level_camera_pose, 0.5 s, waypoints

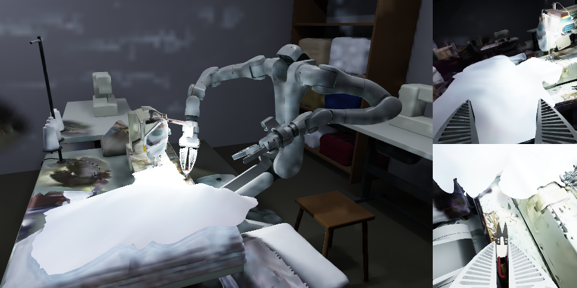R -145 661 1444, -8 87 -49, -100 -9 2, 19. L 95 503 1201, -87 36 -34, -25 26 93, 119. Camera 705, 0 34 94, 100 0 0
R464665611492587451400491502019 L524626550413536466475526593119

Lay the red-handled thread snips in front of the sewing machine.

R455664627492586449403482485009
